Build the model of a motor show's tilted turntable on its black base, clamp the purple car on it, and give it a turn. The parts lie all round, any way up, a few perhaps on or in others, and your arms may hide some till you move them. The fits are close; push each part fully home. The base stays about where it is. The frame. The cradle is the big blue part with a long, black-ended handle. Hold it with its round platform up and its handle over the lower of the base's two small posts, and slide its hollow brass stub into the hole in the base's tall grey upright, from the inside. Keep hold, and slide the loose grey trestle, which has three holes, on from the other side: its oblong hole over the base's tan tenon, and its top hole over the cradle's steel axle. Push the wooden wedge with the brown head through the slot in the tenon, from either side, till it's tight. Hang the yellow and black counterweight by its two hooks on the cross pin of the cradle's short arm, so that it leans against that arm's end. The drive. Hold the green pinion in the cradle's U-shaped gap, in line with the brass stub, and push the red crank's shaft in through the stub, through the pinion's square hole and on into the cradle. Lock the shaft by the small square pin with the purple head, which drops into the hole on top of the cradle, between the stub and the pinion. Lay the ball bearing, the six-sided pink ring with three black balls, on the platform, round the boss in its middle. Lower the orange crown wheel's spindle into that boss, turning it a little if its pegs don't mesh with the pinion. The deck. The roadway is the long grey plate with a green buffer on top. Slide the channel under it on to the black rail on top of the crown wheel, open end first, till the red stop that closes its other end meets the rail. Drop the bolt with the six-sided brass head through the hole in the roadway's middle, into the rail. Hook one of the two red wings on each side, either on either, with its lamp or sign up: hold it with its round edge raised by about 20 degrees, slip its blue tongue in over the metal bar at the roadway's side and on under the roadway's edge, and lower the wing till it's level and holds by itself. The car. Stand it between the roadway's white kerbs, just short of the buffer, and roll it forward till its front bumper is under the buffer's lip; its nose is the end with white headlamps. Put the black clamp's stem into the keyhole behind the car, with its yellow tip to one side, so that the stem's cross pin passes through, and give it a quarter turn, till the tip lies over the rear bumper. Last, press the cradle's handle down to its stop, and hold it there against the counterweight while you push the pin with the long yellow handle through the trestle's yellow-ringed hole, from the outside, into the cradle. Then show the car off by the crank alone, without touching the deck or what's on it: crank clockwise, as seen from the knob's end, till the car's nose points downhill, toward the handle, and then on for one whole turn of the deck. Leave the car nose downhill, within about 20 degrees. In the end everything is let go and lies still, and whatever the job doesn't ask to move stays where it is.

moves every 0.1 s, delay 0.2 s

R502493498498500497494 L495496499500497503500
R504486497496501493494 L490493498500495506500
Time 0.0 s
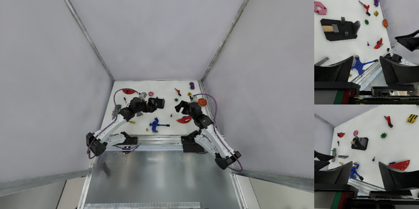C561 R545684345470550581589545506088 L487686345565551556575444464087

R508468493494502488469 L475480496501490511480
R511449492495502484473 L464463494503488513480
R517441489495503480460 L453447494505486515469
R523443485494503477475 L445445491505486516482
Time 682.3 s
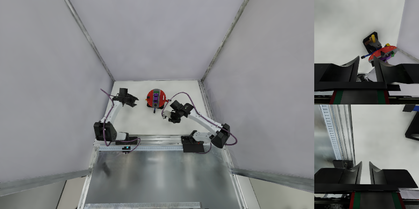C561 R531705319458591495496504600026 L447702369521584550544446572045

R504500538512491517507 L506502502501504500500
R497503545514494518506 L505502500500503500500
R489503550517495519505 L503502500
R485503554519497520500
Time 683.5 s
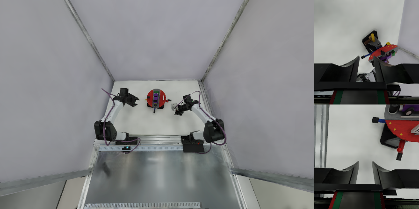C561 R535715347426567506494484599044 L449702370523583551547445569045

R505491553529499517500
R509491549530499516500
R511490546530499514500
R510485539530498511500
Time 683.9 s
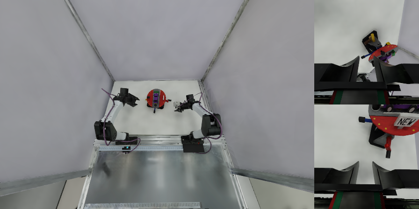C561 R538719359417554517501471596044 L449702370523583551547445569045

R509483534529498509500
R509483529527498508500
R510485526526499507500
R511486524525499507500
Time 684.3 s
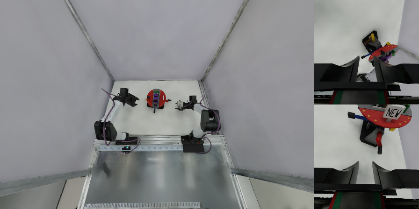C561 R542721368413541526506456590044 L449702370523583551547445569045

R512486523526499506500
R511485522526499505500
R510484520527499504500
R504485520527499503500
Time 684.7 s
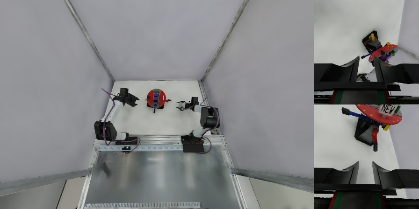C561 R545723372410531531510446583044 L449702370523583551547445569045

R499486520527499503500
R491485521523499502500
R488482520519500501500
R487477520516500500500
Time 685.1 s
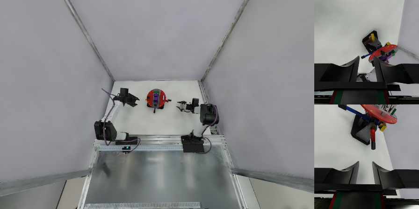C561 R547726374409523535513435575044 L449702370523583551547445569045

R488477517514501500500
R492483516510502499500
R494486515509503499500
R494488515507504499500
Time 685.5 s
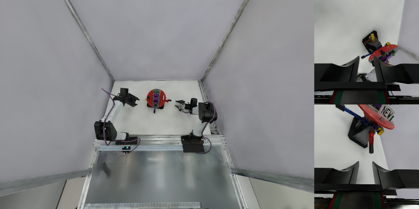C561 R542725377408518534512429569044 L449702370523583551547445569045

R494487516508504499500
R495487516507505498500
R498486515508505498500
R501484515508505498500
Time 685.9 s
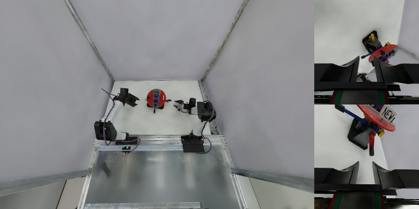C561 R539726377407517533512429569044 L449702370523583551547445569045

R503484514508504499500
R503485514508504499500
R503485513508504499500
R503484514508504499500
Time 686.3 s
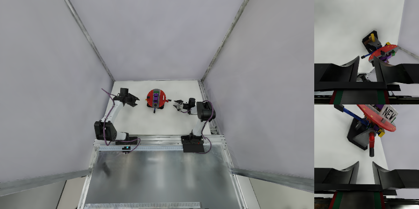C561 R539726378408518534512429569044 L449702370523583551547445569045

R502485512507504499500
R502487510506503499500
R501489507505502499500
R500490505504500500500
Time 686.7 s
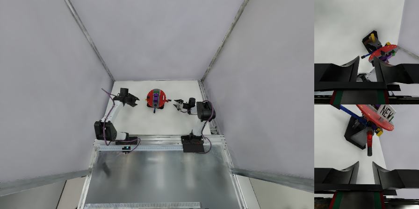C561 R539725380409517537513427567044 L449702370523583550547445569045

R499491503503500500500
R499494502
R499496500
hold
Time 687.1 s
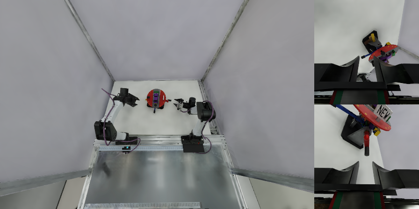C561 R539723381409517539514425564044 L449702370523583550547445569045

hold
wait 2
R503497489
R507492479
R507489470
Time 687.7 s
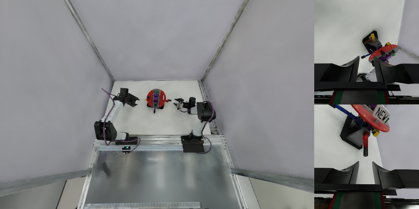C561 R539722381409516539513424563044 L449702370523583550547445569045

R505495464497499500500
R504502466496498500500
R502509469494498500500
R502512476494498500500
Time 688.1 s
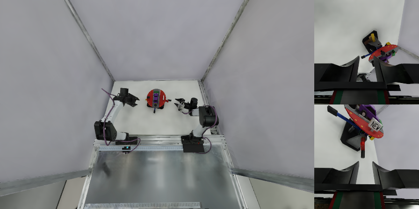C561 R540714376410514540514421560044 L449702370523583550547445569045

R498513481494498500500
R495514485494498500500
R492514486494498500500
R492514486495499500500
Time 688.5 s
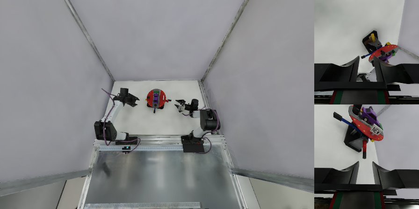C561 R540713372409515540513421560044 L449702370523583550547445569045

R490512487495499500500
R491511489496501500500
R495509492496501500500
R498509494497502500500
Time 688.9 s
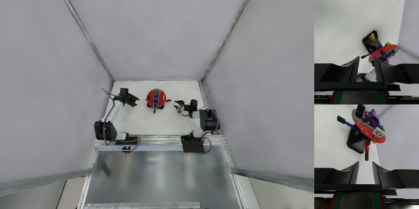C561 R538714370409515537512422562044 L449702370523583550547445569045

R501509495497502500500
R501509494497501500500
R501510493497501500500
R501510493497500500500
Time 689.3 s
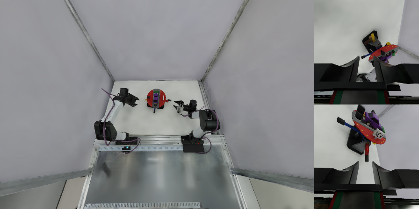C561 R536714370409515538513422562044 L449702370523583550547445569045

R501509494
R501506497
R500504499
R500504499
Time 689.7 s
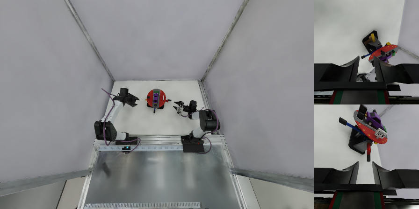C561 R537715368409516538513423563044 L449702370523583550547445569045

R500503500
R500503500
R500502500
hold
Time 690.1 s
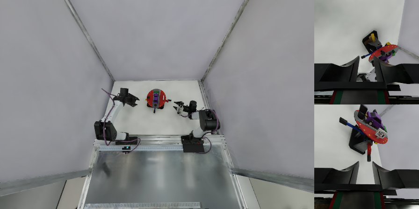C561 R537716368409516538513424563044 L449702370523583550547445569045

hold
hold
R505504507
R509507515
R511509522
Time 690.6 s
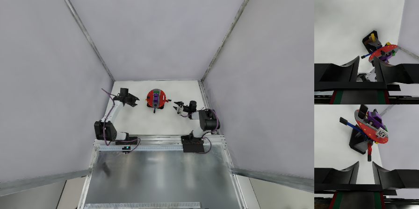C561 R537716368409516538513424564044 L449702370523583550547445569045

R510502527503499500500
R507498525505498500500
R504497519504498500500
R501499515503498500500
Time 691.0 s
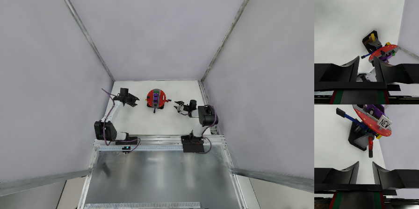C561 R539721373410518539514426566044 L449702370523583550547445569045

R498498513503498500500
R497497512503498500500
R496495513504498500500
R496494514505498500500
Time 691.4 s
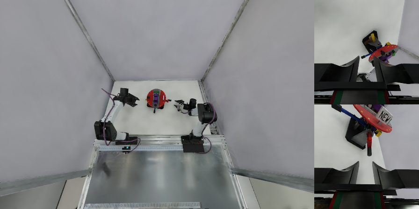C561 R540723377410518539514427567044 L449702370523583550547445569045

R495494514505498500500
R495493511505498500500
R496492509504499500500
R497491507504499500500
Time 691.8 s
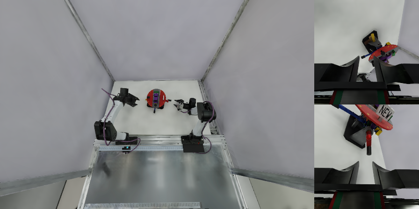C561 R540724379409518538514427567044 L449702370523583550547445569045

R498491507504499500500
R498491507504499500500
R498491507504499500500
R498492506503499500500
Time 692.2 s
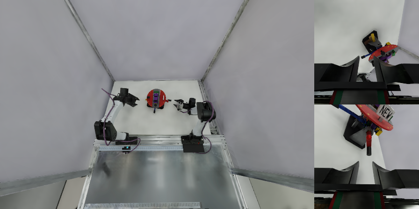C561 R540724380409518538513426566044 L449702370523583550547445569045

R498495503
R499498501
hold
hold
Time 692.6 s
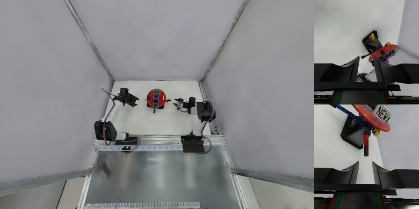C561 R539722381409517538513424564044 L449702370523583550547445569045

hold
R493500502
R487501505
R483502507
R484504509
R492504508499503500500
R495503509499504500500
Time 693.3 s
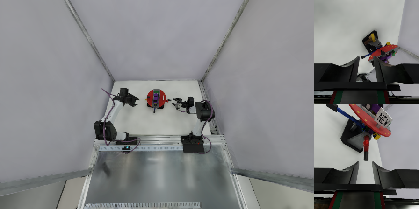C561 R534722382408516535511424564044 L449702370523583550547445569045

R496503509499504500500
R498503508499504500500
R497504507499504500500
R497504507499504500500
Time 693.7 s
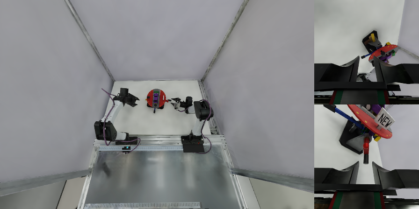C561 R531723383408516535511424564044 L449702370523583550547445569045

R496504507499503500500
R496503507499503500500
R498502507499503500500
R499503506499504500500
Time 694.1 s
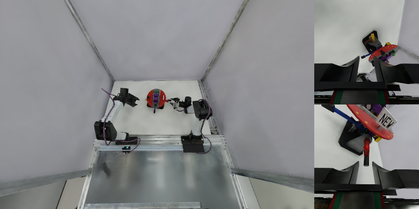C561 R529723384408516535511424564044 L449702370523583550547445569045

R499504506499503500500
R500504505499503500500
R501503505499503500500
R502502504499503500491
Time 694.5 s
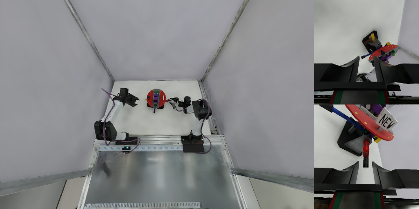C561 R528723384408516535511423563044 L449702370523583550547445569045

R502502504499503500491
R502502504499503500493
R502502504499503500500
R502502503
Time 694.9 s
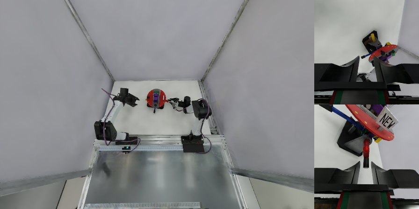C561 R528723385408516536511424563036 L449702370523583550547445569045

R501501502
R501500501500501500466
R500500501500501500466
R500500500500500500479
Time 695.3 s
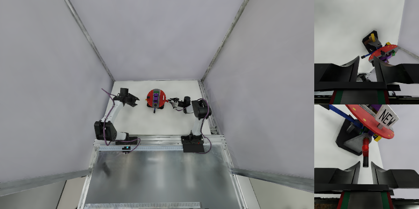C561 R529724386409516538513424564029 L449702370523583550547445569045

R500501500500500500484
R500501500500500500484
R500501500500500500484
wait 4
R500501499
hold
R500502498
R499503497
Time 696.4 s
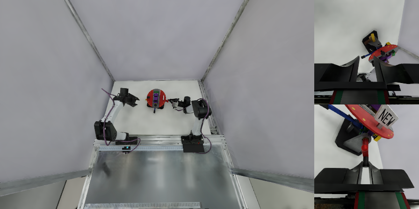C561 R529724386409516538513424563018 L449702370523583550547445569045

R499505495
R499507493
R498508490
R498510487
R497511483
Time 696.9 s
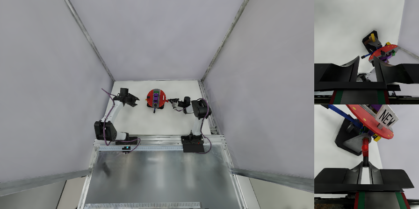C561 R529724386409515538513423562018 L449702370523583550547445569045

R496512479497500500490
R496508476497500500490
R496504476
R496498476
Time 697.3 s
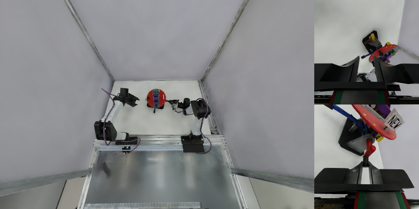C561 R528726383409515539513423562018 L449702370523583550547445569045

R497494476
R497489476497499500490
R497485478
R498482483
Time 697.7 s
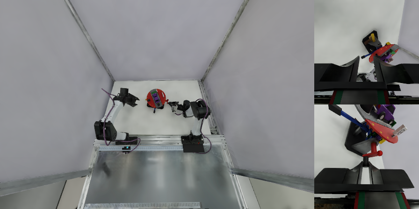C561 R527726377409516539513423562018 L449702370523583550547445569045

R499479486
R499477491
R500475494
R501475499
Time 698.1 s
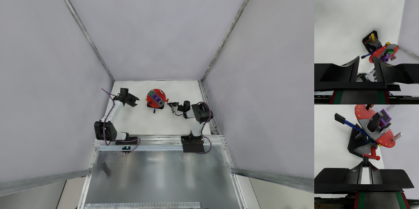C561 R526722373409517538513424564018 L449702370523583550547445569045

R502475504
R503478509
R503480512
R503479517
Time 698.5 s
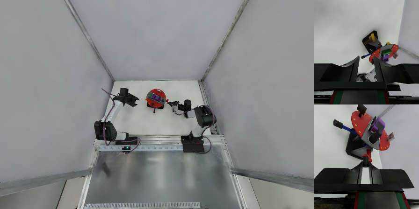C561 R526717373409517538513424564018 L449702370523583550547445569045

R503478521504500500490
R505478526506501500490
R506480529507502500490
R507486531507502499490
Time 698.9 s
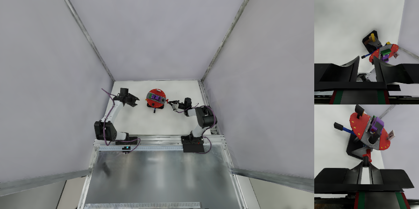C561 R526715375408518535512428569018 L449702370523583550547445569045

R507495531506503499490
R506506523503502499490
R505511516
R504514511
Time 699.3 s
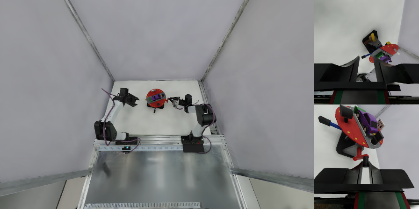C561 R528712384409516538514425564018 L449702370523583550547445569045

R503517508
R502518504
R502520501
R501520496
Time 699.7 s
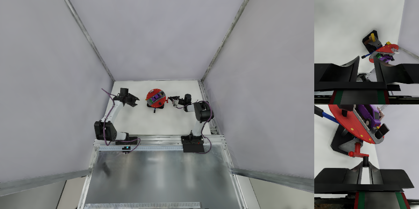C561 R528716388409515539514424563018 L449702370523583550547445569045

R500518492
R500514488
R500514485
R499515481
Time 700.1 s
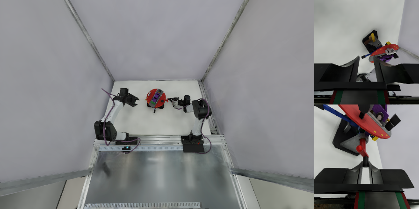C561 R528722388409516539514424564018 L449702370523583550547445569045

R498515477
R497510475
R497505476
R497500476
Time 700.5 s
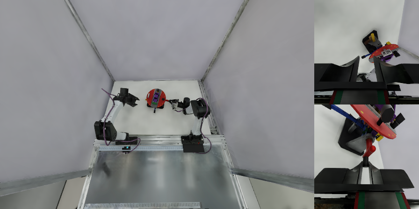C561 R528726384409516539514424563018 L449702370523583550547445569045

R497497475
R497493475
R497490476497499500490
R498486479497499500490
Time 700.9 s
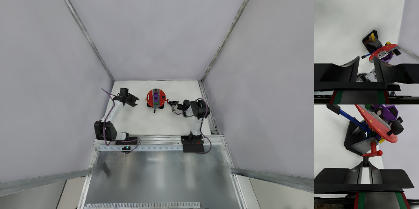C561 R527726379409515539514422561018 L449702370523583550547445569045

R498484481497499500490
R499481485497499500490
R499480488
R500480492
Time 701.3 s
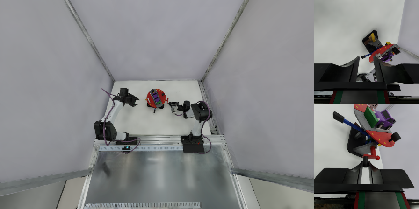C561 R526722375409515539514423562018 L449702370523583550547445569045

R501479496
R501481500
R502482504
R502483508
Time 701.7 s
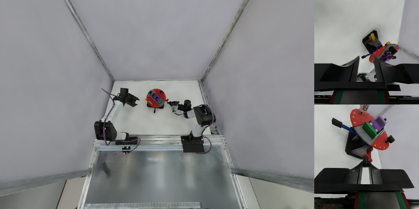C561 R526717374410516540514423562018 L449702370523583550547445569045

R503484510
R501485508
R502487510
R503488511
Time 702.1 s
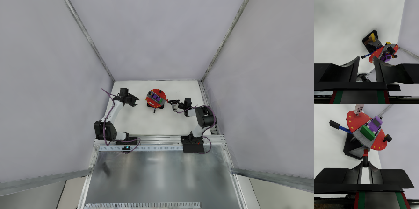C561 R526714376409516538513425564018 L449702370523583550547445569045

R503490512
R504493512
R503497509
R502497506
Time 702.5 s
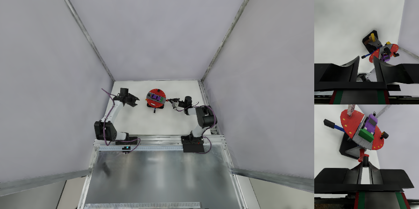C561 R527712379409516539514424564018 L449702370523583550547445569045

R501499504
R500499502
hold
hold
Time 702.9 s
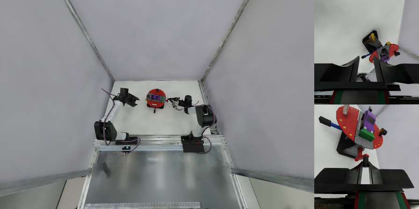C561 R527712382410516539514424564018 L449702370523583550547445569045

hold
hold
hold
R499499498
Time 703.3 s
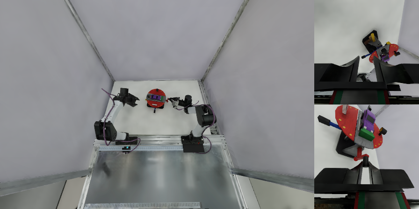C561 R527712382410516539514424564018 L449702370523583550547445569045

R499499498
R499499498
R499500498
R499500498
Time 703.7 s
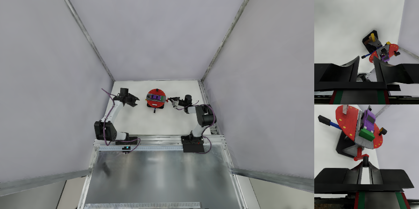C561 R527712382409516539513424564018 L449702370523583550547445569045

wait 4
R500500500500501500490
R501500501500502500490
R501501503
R502501505
R503502507
R503503509
R503505511
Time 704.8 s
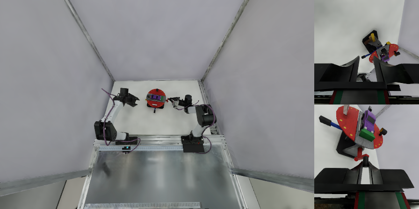C561 R527712382409516538513424564018 L449702370523583550547445569045

R502507512
R502510512
R502513512
R503517510
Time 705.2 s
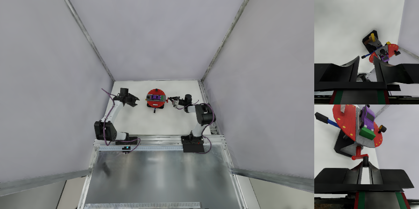C561 R528712384409516538513424563018 L449702370523583550547445569045

R503520509
R502523504498502500490
R501525501497502500490
R501526496496502500490
